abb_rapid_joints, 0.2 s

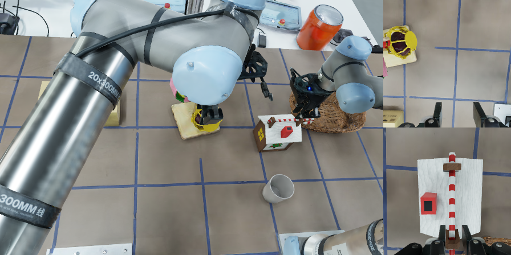R joints 80 -89 110 -112 -89 -104, 491 -325 205, 0 0 -100, 100 7 0, 23. L joints -115 -83 -84 -103 89 61, 338 73 434, -1 0 -100, -100 -7 1, 40. Camera 1 199 954, 49 -16 -86, -8 -99 14
T_ROB_R: MoveAbsJ [79.9,-89.4,109.8,-111.8,-89.5,-104.0], vmax, fine, tool0;
T_ROB_R: g_MoveTo 22.7;
T_ROB_L: MoveAbsJ [-114.7,-83.5,-83.6,-102.8,89.5,61.2], vmax, fine, tool0;
T_ROB_L: g_MoveTo 39.7;

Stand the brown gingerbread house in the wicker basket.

T_ROB_R: MoveAbsJ [81.1,-89.3,109.7,-111.8,-89.5,-102.9], vmax, fine, tool0;
T_ROB_R: g_MoveTo 23.2;
T_ROB_L: g_MoveTo 39.0;
